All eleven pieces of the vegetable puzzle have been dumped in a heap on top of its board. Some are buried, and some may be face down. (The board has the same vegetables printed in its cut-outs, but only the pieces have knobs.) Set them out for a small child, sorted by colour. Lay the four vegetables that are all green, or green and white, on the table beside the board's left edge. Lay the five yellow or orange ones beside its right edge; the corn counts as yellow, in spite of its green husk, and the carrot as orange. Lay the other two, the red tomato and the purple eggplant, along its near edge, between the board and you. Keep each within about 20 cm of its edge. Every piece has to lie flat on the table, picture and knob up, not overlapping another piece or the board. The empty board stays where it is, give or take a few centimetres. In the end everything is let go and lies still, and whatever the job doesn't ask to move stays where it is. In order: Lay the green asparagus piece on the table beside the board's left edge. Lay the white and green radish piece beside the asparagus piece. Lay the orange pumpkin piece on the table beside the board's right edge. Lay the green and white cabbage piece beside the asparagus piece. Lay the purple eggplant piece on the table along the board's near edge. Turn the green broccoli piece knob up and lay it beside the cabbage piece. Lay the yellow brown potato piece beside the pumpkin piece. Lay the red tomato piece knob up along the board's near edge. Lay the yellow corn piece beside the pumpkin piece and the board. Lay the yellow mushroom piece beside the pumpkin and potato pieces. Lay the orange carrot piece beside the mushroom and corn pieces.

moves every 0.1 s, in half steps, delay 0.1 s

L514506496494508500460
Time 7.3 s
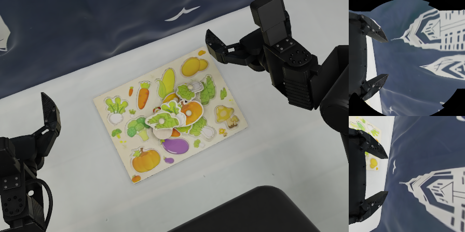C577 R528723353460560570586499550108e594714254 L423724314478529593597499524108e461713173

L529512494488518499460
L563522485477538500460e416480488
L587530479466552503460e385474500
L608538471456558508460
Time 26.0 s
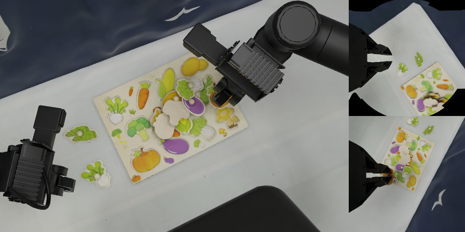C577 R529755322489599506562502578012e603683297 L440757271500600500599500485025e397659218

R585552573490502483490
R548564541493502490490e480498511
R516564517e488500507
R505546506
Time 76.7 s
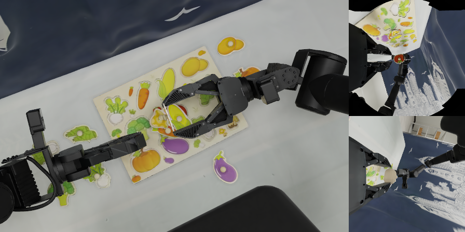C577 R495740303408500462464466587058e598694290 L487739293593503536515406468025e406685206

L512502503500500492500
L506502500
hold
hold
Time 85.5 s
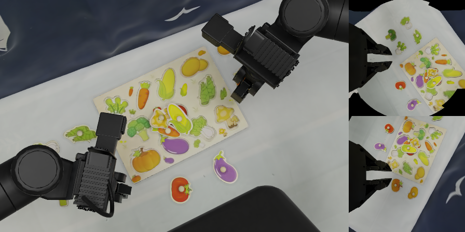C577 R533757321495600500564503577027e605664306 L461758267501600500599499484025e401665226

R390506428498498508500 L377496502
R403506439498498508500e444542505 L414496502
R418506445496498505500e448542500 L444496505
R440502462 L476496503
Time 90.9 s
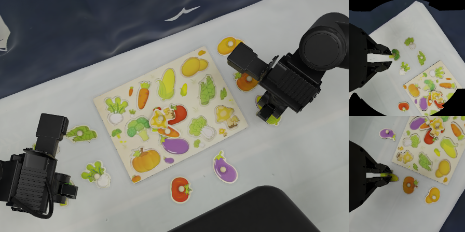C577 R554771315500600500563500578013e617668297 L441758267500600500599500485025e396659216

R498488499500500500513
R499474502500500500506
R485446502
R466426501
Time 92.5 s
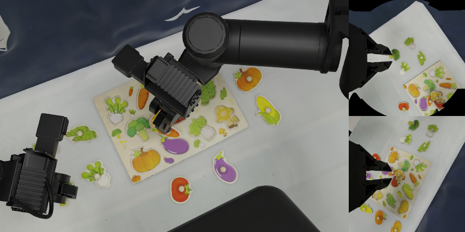C577 R498758306496600494562507578026e575675309 L441758267500600500599500485025e396659216

Re498488506
R503498505
hold
hold
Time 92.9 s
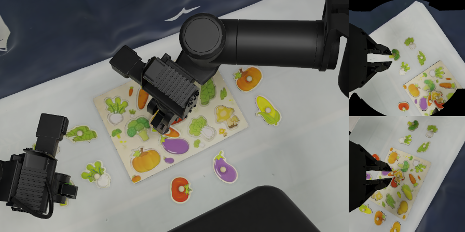C577 R498758306497600494562507578026e573674309 L441758267500600500599500485025e396659216

hold
R496504505
R491510508
R479526515
R471540521
R477544514
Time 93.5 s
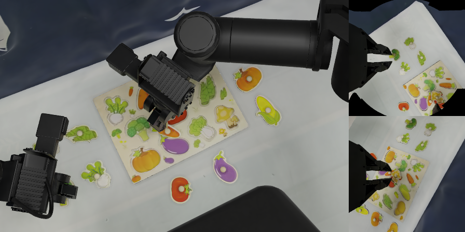C577 R495761309497600494562507578026e570675309 L441758267500600500599500485025e396659216

R486542504501502498500
R496532499
R499524498
R501514498
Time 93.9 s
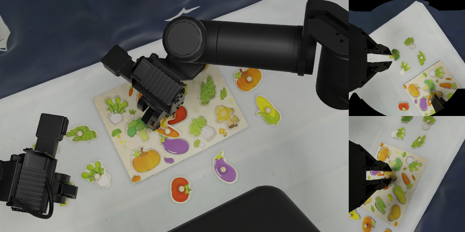C577 R492769310497600494563506577026e565677308 L441758267500600500599500485025e396659216

R499506496
R499502498
hold
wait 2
R500502500500500500474
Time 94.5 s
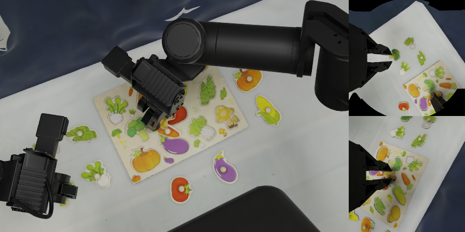C577 R492769310497600494563506577026e565678307 L441758267500600500599500485025e396659216

R500502500500500500474
R500502500500500500482
R500500500500500500489
R500500500500500500489
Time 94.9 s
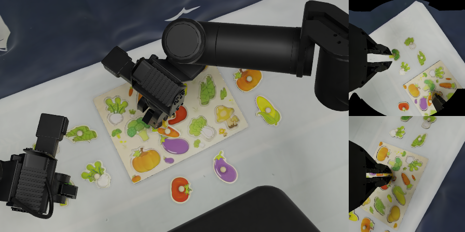C577 R492769310497600494563506577012e565677307 L441758267500600500599500485025e396659216

R500500500500500500489
R500488500
R500474500
R519450514
R537434531
R572454560504500501490
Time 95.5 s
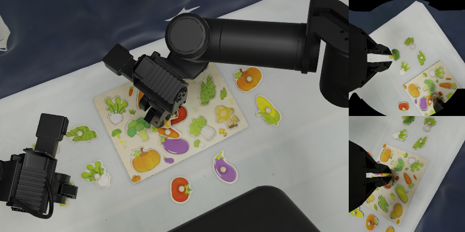C577 R495764310498600493563506577012e568675308 L441758267500600500599500485025e396659216

R596482578
R615498585505502497490
R613498585
R611498584504502499490
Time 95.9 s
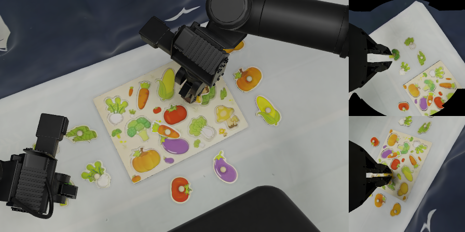C577 R517761326498600496562504578012e583670310 L441758267500600500599500485025e396659216

R613496585504502499490
R611496582504502499490
R612498580505502497490
R609506577
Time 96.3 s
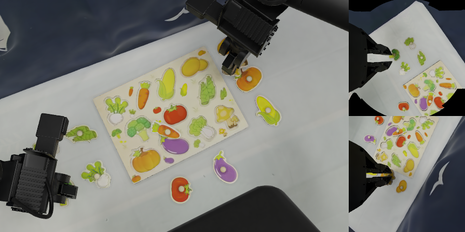C577 R539761343500600499562501578012e594666309 L441758267500600500599500485025e396659216

R604512574
R574528553
R547544532
R518542509e497498503
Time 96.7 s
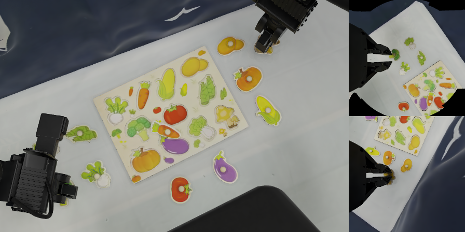C577 R554767354499600500563501578012e599664308 L441758267500600500599500485025e396659216

R508530500e495496503
R501512502
hold
hold
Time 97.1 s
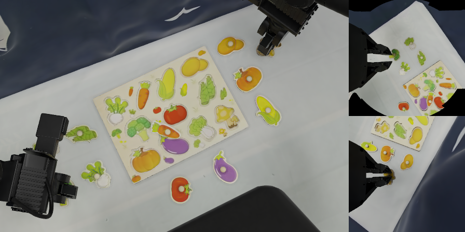C577 R556771354500600499563501578012e598664309 L441758267500600500599500485025e396659216

hold
R499498502502500501515
R499498502502500501515
R499484498500500500513
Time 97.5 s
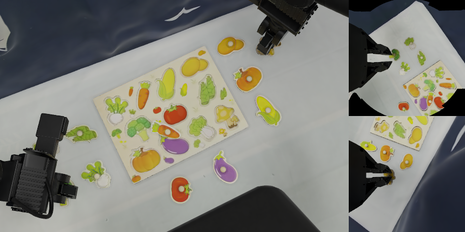C577 R556771355500600500563500578017e598664309 L441758267500600500599500485025e396659216

R499470498500500500506
R481440486
R465420471
R430440440e503484503
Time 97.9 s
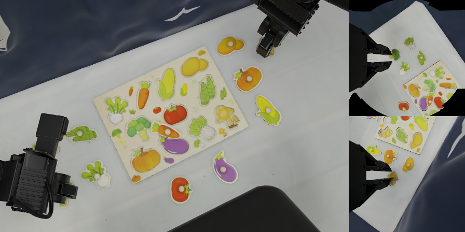C577 R553762350501600499563500578026e599662309 L441758267500600500599500485025e396659216

R410472416e493500504
R405494397
R403500395
R403504391
